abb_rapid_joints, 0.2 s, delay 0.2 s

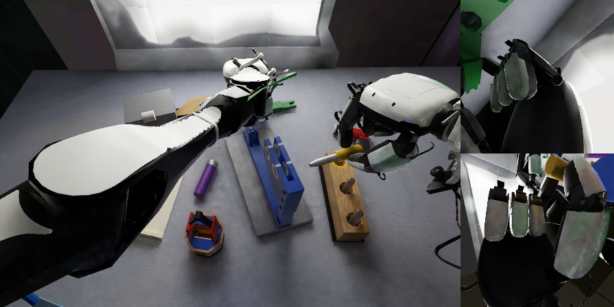R joints -38 -43 45 39 30 -85, 414 -147 135, -9 79 -60, -97 -21 -13, 14, tips 47 91 67, 47 52 70, 23 73 8, 36 71 -7, 49 71 -22. L joints 22 -123 137 73 26 -35, 630 -30 11, 9 -56 -83, 98 17 -1, 20, tips 28 -96 75, 28 -48 77, 18 -73 13, 35 -70 1, 50 -70 -13. Camera 166 30 500, 57 2 -82, -2 -100 -4
T_ROB_R: MoveAbsJ [-37.7,-43.5,44.7,38.8,29.6,-84.8], vmax, fine, tool0;
T_ROB_R: g_MoveTo 13.8;
T_ROB_R: Set_thumb [47.4,90.9,67.1];
T_ROB_R: Set_index [47.2,51.6,70.2];
T_ROB_R: Set_middle [23.2,72.7,8.4];
T_ROB_R: Set_ring [36.3,71.4,-7.3];
T_ROB_R: Set_little [49.0,71.2,-21.7];
T_ROB_L: MoveAbsJ [21.5,-123.5,137.1,72.8,25.7,-34.6], vmax, fine, tool0;
T_ROB_L: g_MoveTo 19.8;
T_ROB_L: Set_thumb [28.2,-96.0,74.7];
T_ROB_L: Set_index [27.7,-48.2,77.2];
T_ROB_L: Set_middle [17.8,-73.2,12.6];
T_ROB_L: Set_ring [34.7,-70.1,1.2];
T_ROB_L: Set_little [50.4,-70.4,-13.2];

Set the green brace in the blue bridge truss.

T_ROB_R: g_MoveTo 0.0;
T_ROB_R: Set_thumb [47.5,91.7,67.3];
T_ROB_R: Set_index [47.2,51.3,70.4];
T_ROB_L: MoveAbsJ [12.2,-110.5,112.1,61.8,43.2,-27.9], vmax, fine, tool0;
T_ROB_L: g_MoveTo 0.0;
